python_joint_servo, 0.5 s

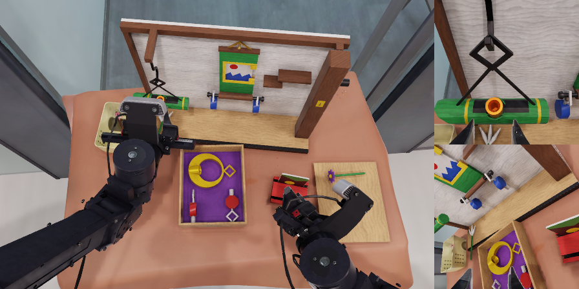R joints 52 56 29 -6 35 73, 264 -134 199, 85 17 -49, -26 -68 -69, 28. L joints -31 100 46 37 -24 -6, 447 109 179, 94 -11 -32, -13 -99 -2, 27. Camera 126 -3 813, 37 0 -93, -3 -100 -1
right.servo_j([0.913, 0.977, 0.504, -0.103, 0.612, 1.274])
right.gripper.move(0.028)
left.servo_j([-0.544, 1.749, 0.807, 0.650, -0.414, -0.096])
left.gripper.move(0.027)

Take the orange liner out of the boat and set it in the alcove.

right.servo_j([0.914, 0.976, 0.504, -0.103, 0.612, 1.275])
right.gripper.move(0.029)
left.servo_j([-0.506, 1.833, 0.907, 0.616, -0.372, -0.092])
left.gripper.move(0.028)
